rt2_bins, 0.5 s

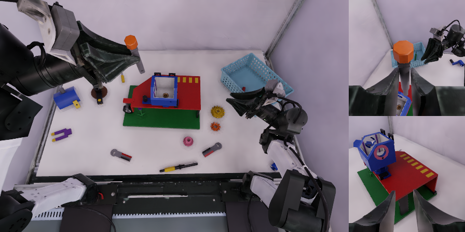R 291 -233 253, 61 78 13, 79 -62 -1, 25. L 204 67 548, 35 -93 10, -91 -37 -21, 14. Camera -89 -10 837, 47 -2 -88, -2 -100 1

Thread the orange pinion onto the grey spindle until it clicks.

0 128 128 128 128 128 128 181 134 94 88 138 143 105 255
